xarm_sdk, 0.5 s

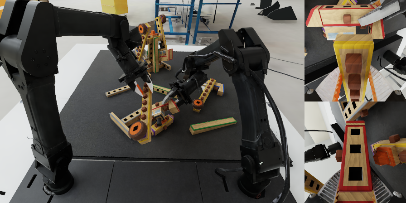R 288 -51 116, -48 77 -43, -1 -50 -87, 31. L 259 36 207, -23 -53 -82, -2 -84 55, 31. Camera -218 11 557, 77 0 -64, 1 -100 1
right.set_servo_cartesian([288.5, -51.0, 115.6, -116.5, 14.2, 24.9])
right.set_gripper_position(295)
left.set_servo_cartesian([258.8, 35.7, 206.6, 146.3, 10.2, -8.2])
left.set_gripper_position(290)

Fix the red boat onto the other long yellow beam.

right.set_servo_cartesian([288.5, -51.0, 115.5, -116.5, 14.2, 24.9])
right.set_gripper_position(183)
left.set_servo_cartesian([260.8, 20.1, 164.8, 148.5, 12.0, -8.9])
left.set_gripper_position(188)
